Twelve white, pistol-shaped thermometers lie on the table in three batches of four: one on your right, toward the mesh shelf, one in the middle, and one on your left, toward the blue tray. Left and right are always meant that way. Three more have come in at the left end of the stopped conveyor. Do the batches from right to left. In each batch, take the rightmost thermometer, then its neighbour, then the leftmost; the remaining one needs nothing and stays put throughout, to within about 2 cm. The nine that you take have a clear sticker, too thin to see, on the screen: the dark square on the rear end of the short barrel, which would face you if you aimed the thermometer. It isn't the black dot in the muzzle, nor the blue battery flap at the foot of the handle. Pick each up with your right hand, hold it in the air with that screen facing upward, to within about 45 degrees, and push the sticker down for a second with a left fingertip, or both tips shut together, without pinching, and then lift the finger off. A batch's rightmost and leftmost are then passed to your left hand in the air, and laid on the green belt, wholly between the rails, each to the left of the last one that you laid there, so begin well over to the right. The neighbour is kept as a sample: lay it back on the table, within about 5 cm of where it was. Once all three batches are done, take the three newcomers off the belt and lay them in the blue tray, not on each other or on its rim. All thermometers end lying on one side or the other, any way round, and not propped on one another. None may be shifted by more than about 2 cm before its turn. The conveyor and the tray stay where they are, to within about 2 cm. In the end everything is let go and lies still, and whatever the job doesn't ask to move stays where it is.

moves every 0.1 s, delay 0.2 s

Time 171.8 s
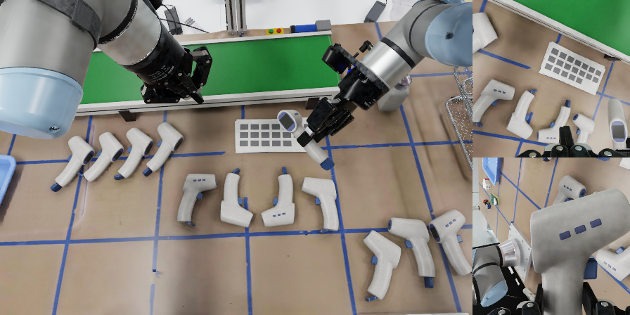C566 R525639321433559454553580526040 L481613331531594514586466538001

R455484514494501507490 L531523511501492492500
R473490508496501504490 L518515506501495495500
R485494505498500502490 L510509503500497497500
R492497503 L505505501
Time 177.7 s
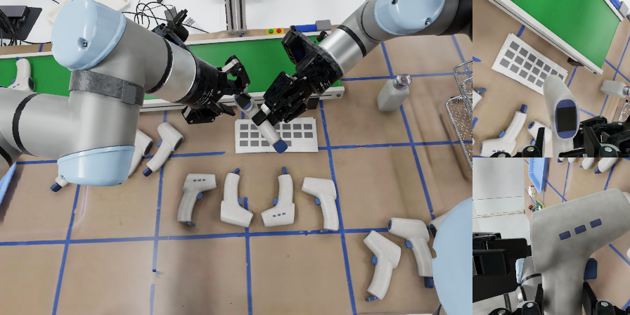C566 R505631326423535447535593512040 L496623334551581529570442541041

R500497501478501536490 L519513456532504465505
R500497502479501535490 L522513457531505465500
R501498502482501528490 L520512464526505471500
R501498503486501522490 L518510469522505476500
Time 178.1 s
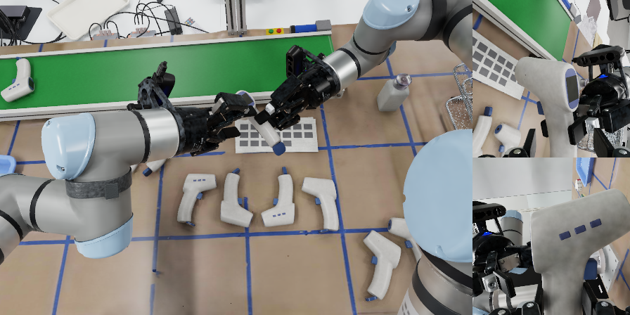C566 R505631326418502443507600494040 L500626325570555545551417522058

R500499502491501514490 L513507476516504482500
R500500501494500509490 L508504482510503489500
R500501500497500505490 L504502489506501494500
L502500494503501497500
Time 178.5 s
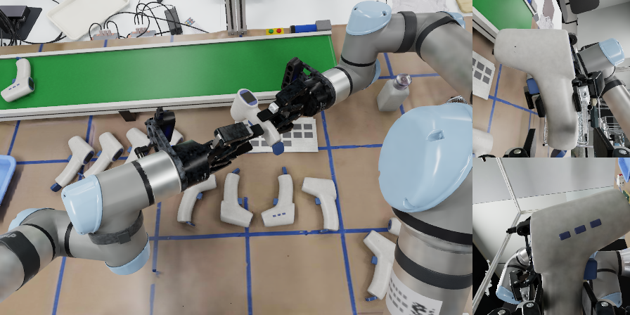C566 R505630326419479445487597482040 L504628319581531550533406505058

L501500498
hold
hold
hold
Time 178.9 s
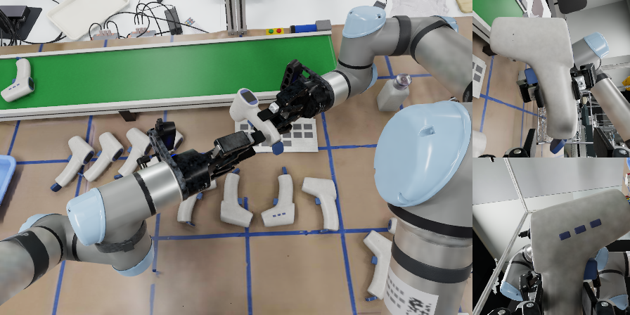C566 R505630326420475445483597480040 L505629317582526551530405501058

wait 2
L503501504
L507502507500499499500
L514505511
L520506514500498499500
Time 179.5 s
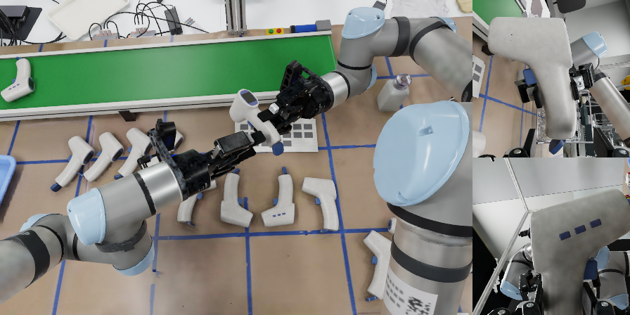C566 R505630326420475445483596480040 L505629317582526551530404501058

L521507515
L521507514
L517505511
L512504508
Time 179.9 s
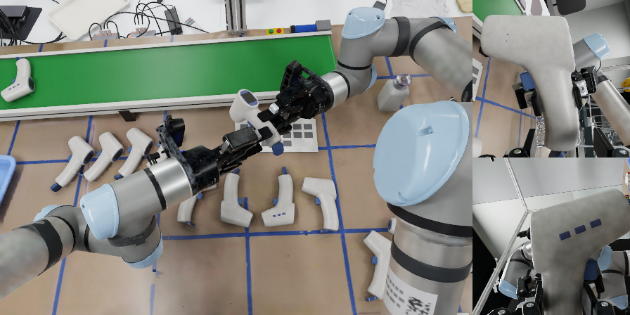C566 R505630326420475445483597480040 L509630320582525552529404501058

L508502504500500500460
L504501502500500500460
L502500501500500500460
hold
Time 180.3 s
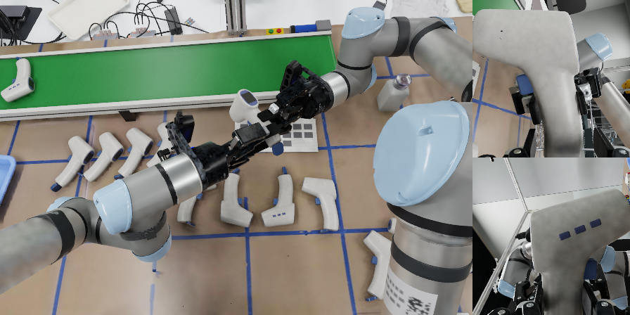C566 R505630326420475445483597480040 L512631322582525552529404501058

L501500500500500500460
L501499500500500500463
L501499500500500500463
R500500500500500500519 L501499500500500500463
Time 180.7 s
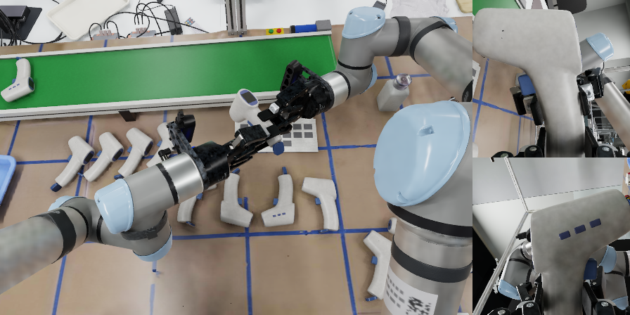C566 R505630326420475445483596480040 L512632322582525552529404502038

R500500500500500500519
R503501502500500500519 L498498498
R506502505500500500519 L495498496
R518506511500500499516 L492498498
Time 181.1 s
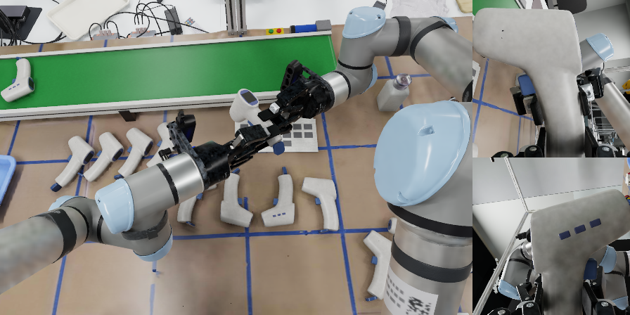C566 R505630326420475445483596480041 L512632322582525552529404502038

R530511518 L490498501499500502490
R542518512503500493500 L490502519497501510490
R551524504505499489500 L490506537495501518490
R563532487509499480500 L489512563492502528490
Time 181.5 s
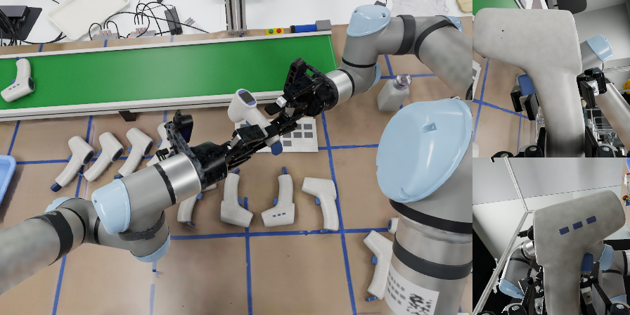C566 R508631328420475445484597480059 L511631322581526552529404502038

R572538473512499472500 L488517582489503536490
R581544462514500466500 L487524595487505542490
R587549455516501461500 L487528600485507545490
R590552451517502459500 L486534602483509547490
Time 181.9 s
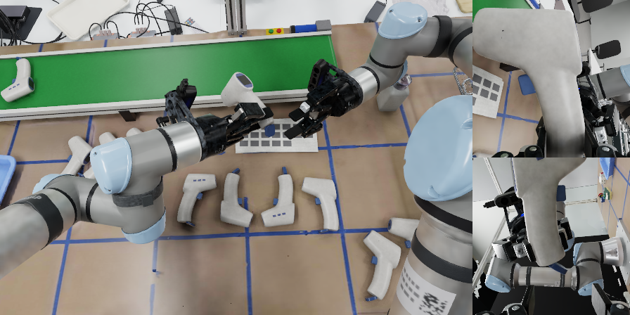C566 R523638326418490443498599486059 L509634336575545549548413507038

R592553449518503458500 L485540602481510548490
R593554449518504457500 L485545600480511547490
R594554449518505457500 L485550598479511547490
R595554449519506457500 L485555593479512545490
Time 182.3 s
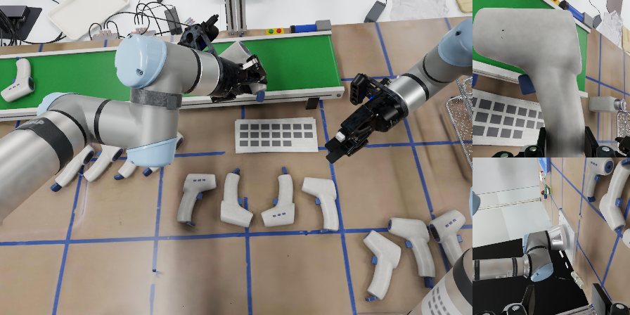C566 R544650315420525445530596501059 L505642362554576537578438514038

R596553449519506458500 L486559588479512544490
R596553449519507458500 L488560573481511537490
R597552449520507458500 L490560559483509531490
R597551449520508459500 L493557538488507521490
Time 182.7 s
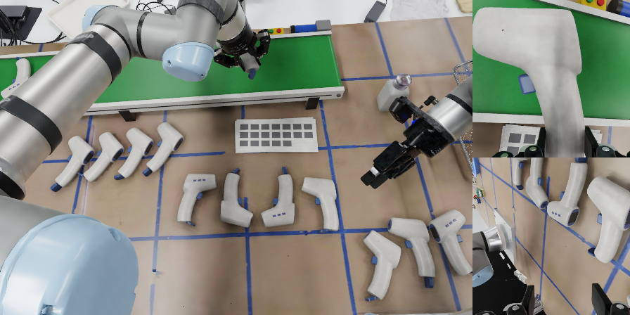C566 R567662302434559455561578513059 L502655386523596518596474514038

R597551449521508459500 L495554523492504514490
R597550448521509460500 L497549512495503508490
R596550448522509460500 L498545505498501504490
R592547450521509462500 L499537502
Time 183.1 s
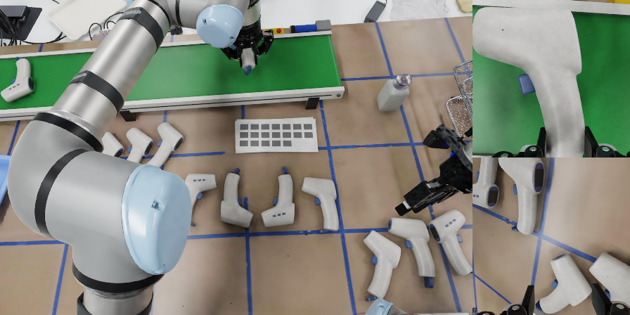C566 R590675290456585471584550520059 L500669397504600506599496510038

R587544452520508464500 L499531501
R570535461516507471500 L499524500
R554526469513505478500 L499517500
R535517479508504486500 L500510499499500500519
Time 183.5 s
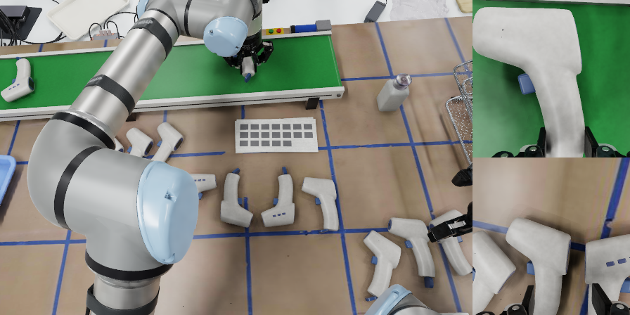C566 R612687279484598491596517520059 L500678398501600505600498509038

R521510487505502492500 L500506499499500500519
R511505493502501496500 L500500499499500500519
R505502497 L499494499500500500519
R502501499 L499478500500500500514
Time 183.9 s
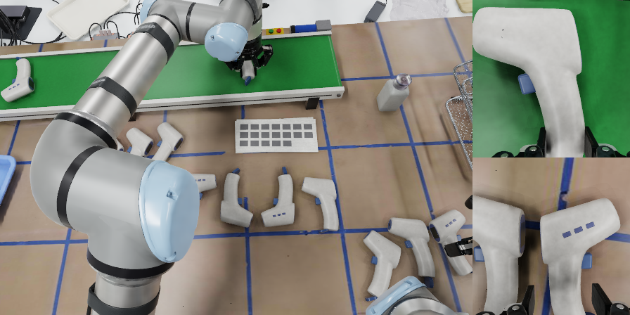C566 R623692273498600499598502517059 L500681398501600505600499509040

L499463500
L500453500
L500448500
L500459500
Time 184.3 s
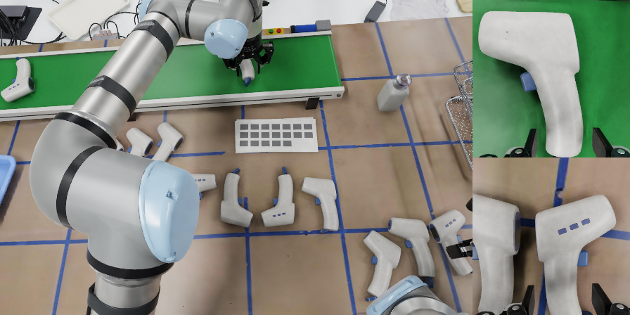C566 R623692273500600500598500517059 L500678398501600504600499509057

L500471500
L500482500
L500489500
L500493500
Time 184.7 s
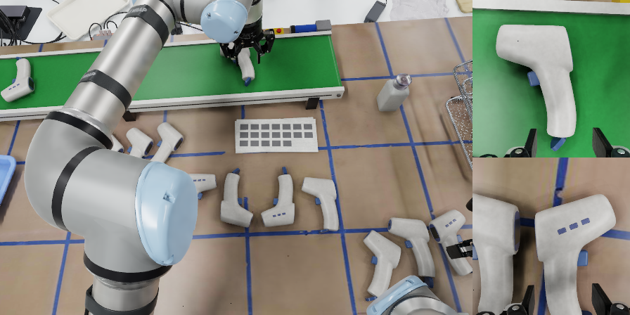C566 R624692272500600500599500517059 L500668398501600504600499509057

L500495500
L500497500
hold
hold
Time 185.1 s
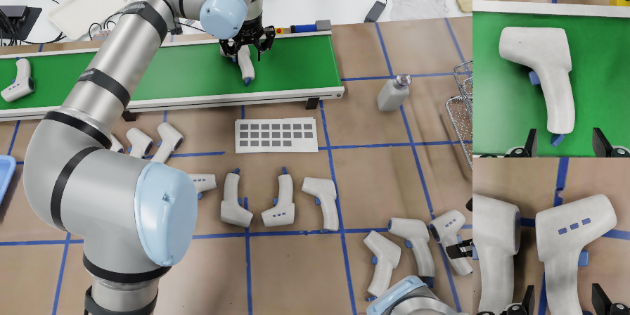C566 R623692272499600500599501517059 L500666398501600504600499509057

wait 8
R500502500
R500504500
R500506500
R499507500
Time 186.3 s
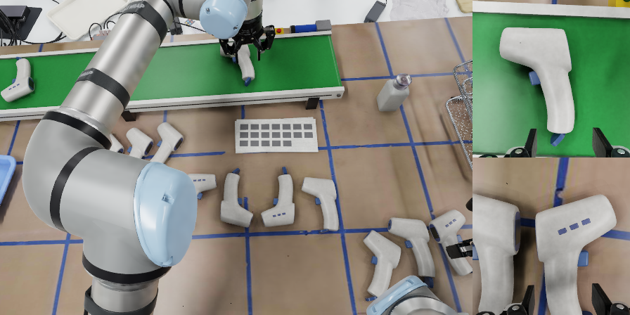C566 R624692273500600500598500517059 L500666398501600505600498509057

R499508500
R499508500
R499508500
R499509499
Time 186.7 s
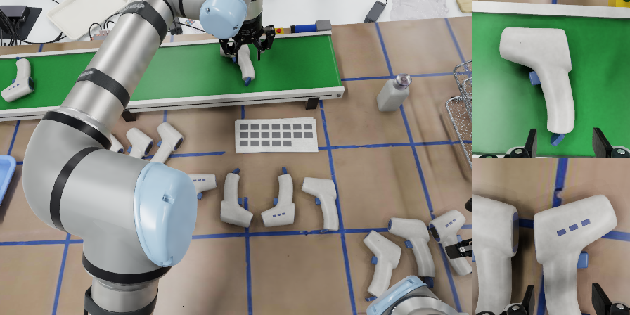C566 R624693273500600500598500517059 L500666398501600505600498509057

R499509499
R499509499
R499509499
R499508499
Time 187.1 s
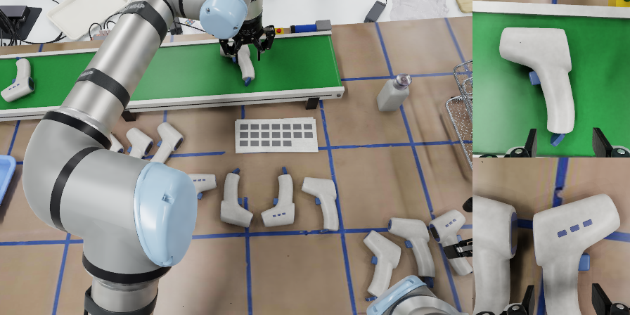C566 R624695273500600500598500517059 L500666398501600505600499509057

R499508500
R499508500
R499509500
R499509499
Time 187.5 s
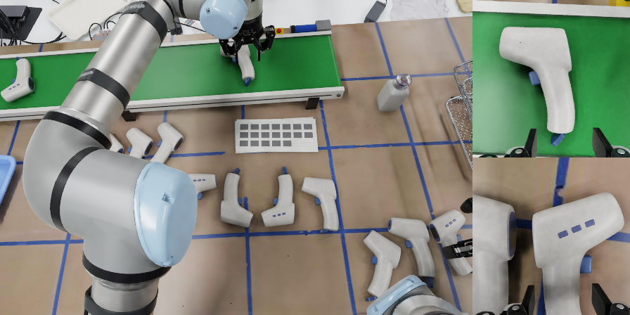C566 R624697273500600500598500517059 L500666398501600505600499509057

R499509499
R499509499
R499507499
R499506499
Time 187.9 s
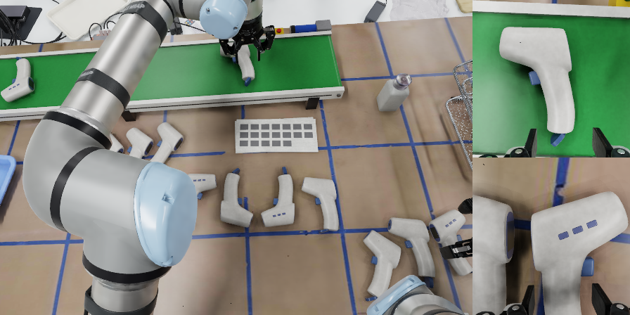C566 R624699273500600500598500517059 L500666398501600505600499509057

R499505500
R499503500
R499502500
R499502499
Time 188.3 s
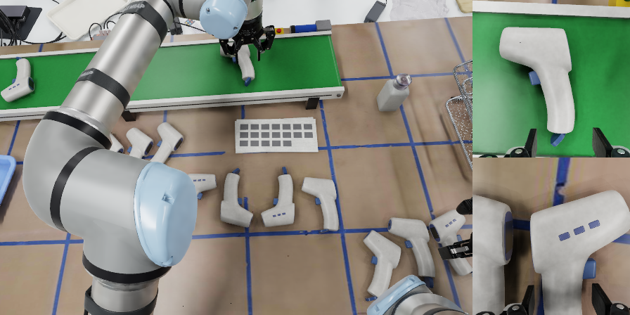C566 R624700273500600500598500517059 L500666398501600505600499509057

hold
hold
hold
hold
hold
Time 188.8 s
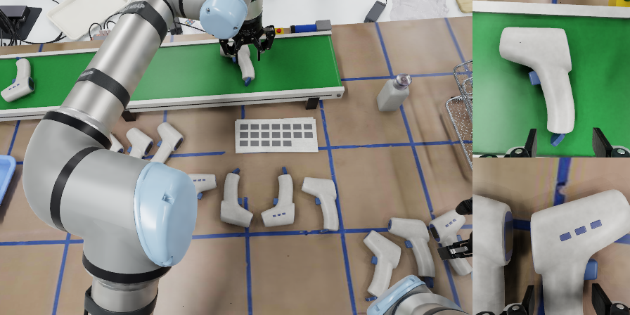C566 R623701273500600500598501517059 L500666398501600505600499509057

R500499500501500499460 L500500500500500500460
R500499500501500499460 L500500500500500500460
R500499501501500499460 L500500500500500500460
hold
R501495501500500500460 L500500500500500500460
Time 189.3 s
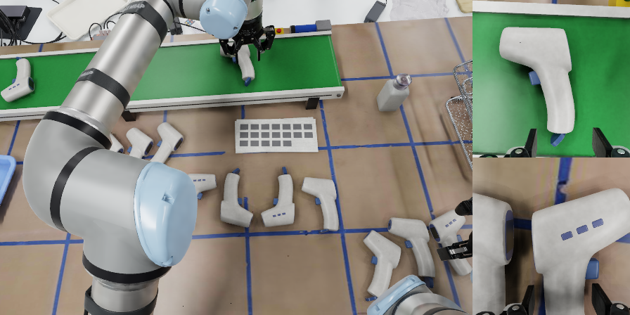C566 R623701272500600500599500517052 L500666398501600505600499509049

R500492501500500500461 L500500500500500500474
R500476500500500500461 L500500500500500500484
R500462500500500500461 L500500500500500500484
R495452503499500501490
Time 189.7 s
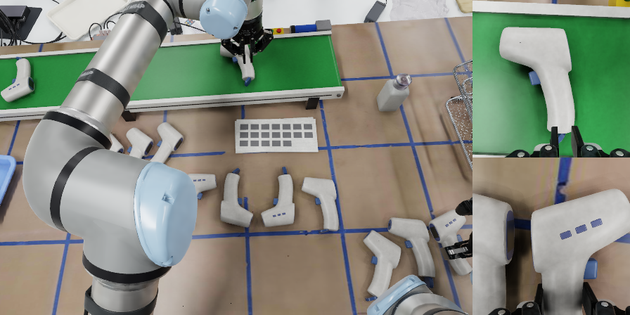C566 R623700272500600500599500517040 L500666398501600505600499509010

R489447505498499503490
R470450513495498507490
R453454521493496510490
R434455530490495515490
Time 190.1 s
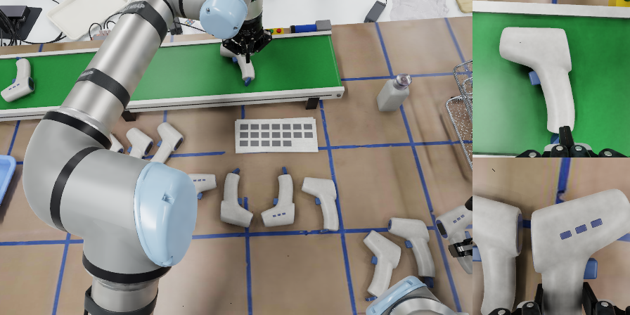C566 R622690273499600500598501517040 L500666398501600505600499509001

R419456536489494518490
R409455540487493520490 L499494494500499499500
R403455542487493521490 L498489488501498498500
R401455544486493522490 L495475473502495495500
